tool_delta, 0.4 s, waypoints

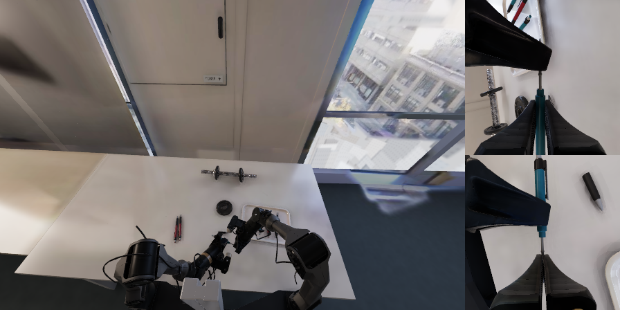R 26 883 292, -43 87 -22, 34 38 86, 1. L -28 883 306, 50 54 68, -22 84 -50, 9. Camera 952, 1 71 71, 100 -1 0

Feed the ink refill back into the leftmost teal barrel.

R500499501500500500521 L502500501500500499491
